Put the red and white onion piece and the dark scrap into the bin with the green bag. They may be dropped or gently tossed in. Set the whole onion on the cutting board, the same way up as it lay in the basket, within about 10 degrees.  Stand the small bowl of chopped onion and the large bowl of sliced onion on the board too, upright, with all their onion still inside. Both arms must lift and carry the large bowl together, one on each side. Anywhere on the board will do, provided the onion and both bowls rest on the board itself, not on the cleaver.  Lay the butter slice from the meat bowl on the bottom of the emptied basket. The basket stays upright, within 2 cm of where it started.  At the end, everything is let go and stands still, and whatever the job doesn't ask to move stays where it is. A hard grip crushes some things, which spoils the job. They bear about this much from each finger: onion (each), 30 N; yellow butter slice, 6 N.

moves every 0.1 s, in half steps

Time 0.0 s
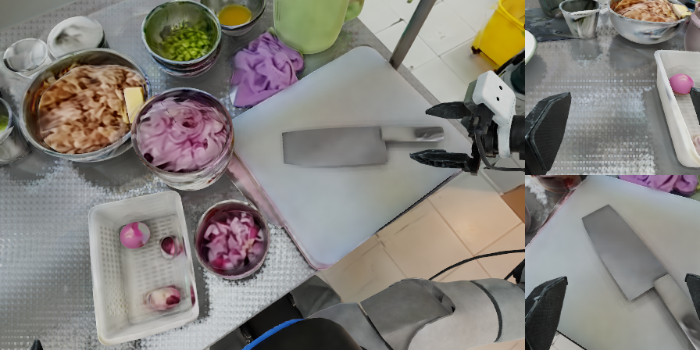C568 R562608312427559534547507588082e592597255 L423611237477528593597494525082e455627183

L504504529493508501464
L508508560484518501464
L509510567481520502477
L511516571479522501495
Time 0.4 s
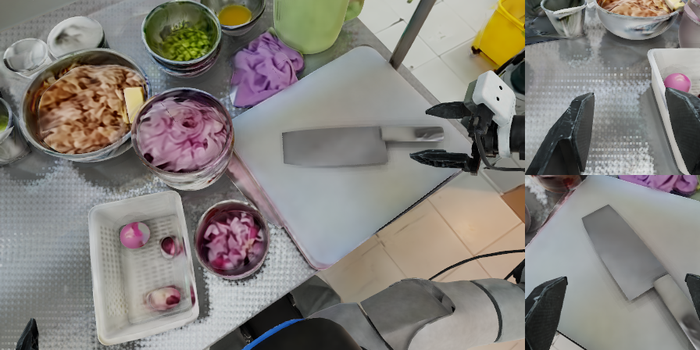C568 R562608312427559534547507588082e592597255 L424612245485534593599497517047e450624187

L512518573478522500500
L511514568481520502500
L512516569479522501500
L512516573479524503500e470452532
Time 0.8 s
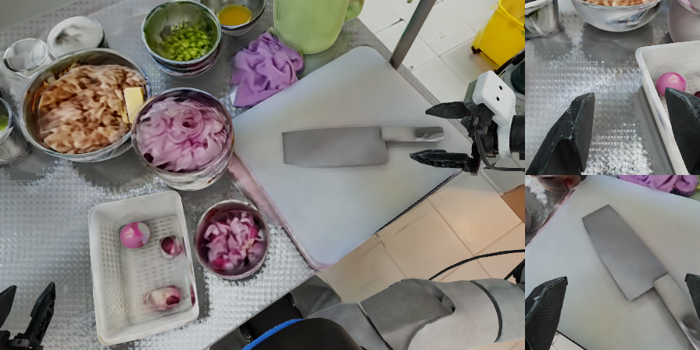C568 R562608312427559534547507588082e592597255 L426615256495544590600499506047e445620192

L509512563480522504500e473452527
L514516561479524501500
L517514564480528504500
L520514557478534509500
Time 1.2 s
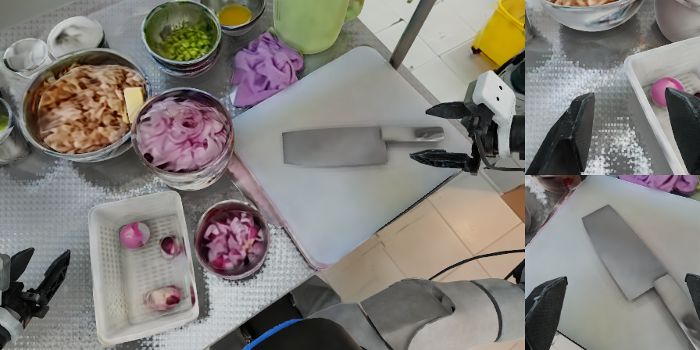C568 R562608312427559534547507588082e592597255 L429617269509556582599501488047e440610199

L520522544475534510500
L517520524478534513500
L521516513482534513500
L521512495486536515500
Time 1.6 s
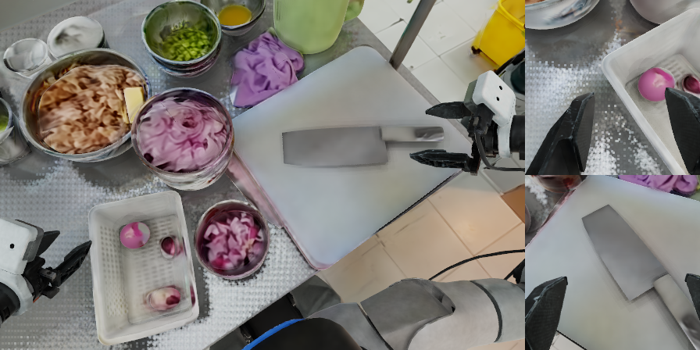C568 R562608312427559534547507588082e592597255 L433621272522566572595503469047e439605204

L524504488487536516500
L523500480490538520500
L526498479491538518500
L528498480493540519500
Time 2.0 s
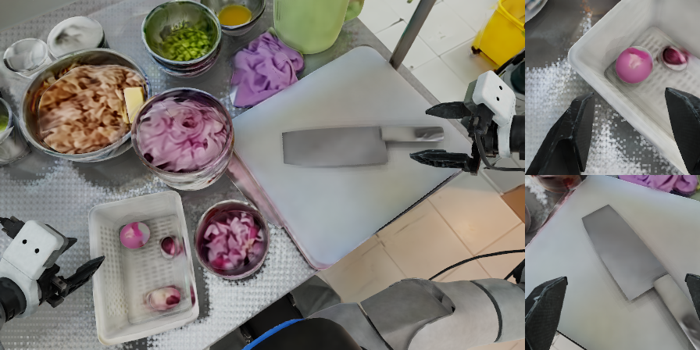C568 R562608312427559534547507588082e592597255 L438624268533575557584505445047e439602203

L528496480493540519500
L528496480493540519500e501472494
L526496479493538519500e501470494
L530500479492540516500
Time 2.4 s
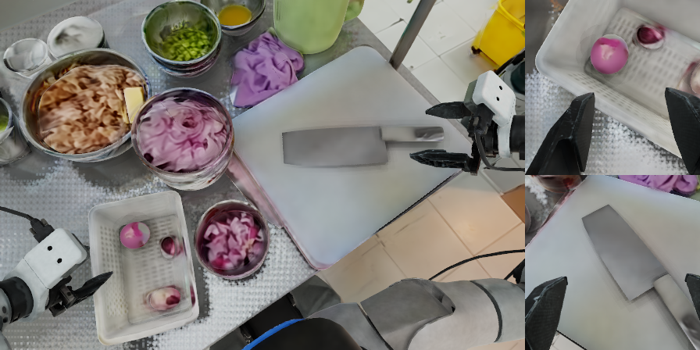C568 R562608312427559534547507588082e592597255 L442625264535582545571509430047e439599202

L535504480491542513500
L530498481492540516500
L527498482493538519500
L527498482493540519500e501476503
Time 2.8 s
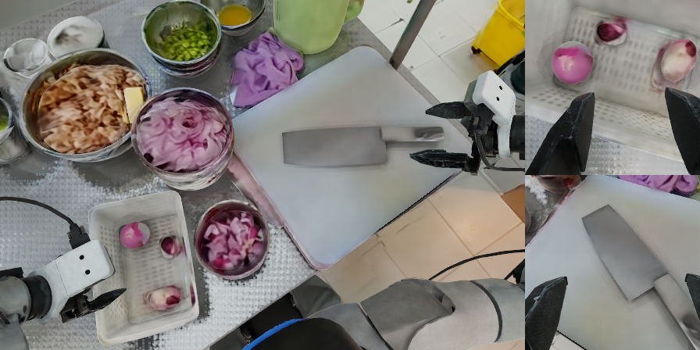C568 R562608312427559534547507588082e592597255 L448628259539587529551506414047e439598203

L528500480492540516500e501472503
L528502480491538513500
L529506483491532509500
L522500487496526509500
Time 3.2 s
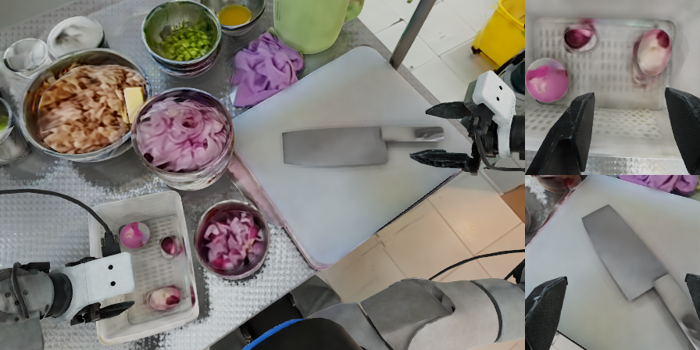C568 R562608312427559534547507588082e592597255 L452630255535593513529503404047e439594204

L514496494499516506500
L511494496500514504500
L510492498500516504500
L513492496499518506500
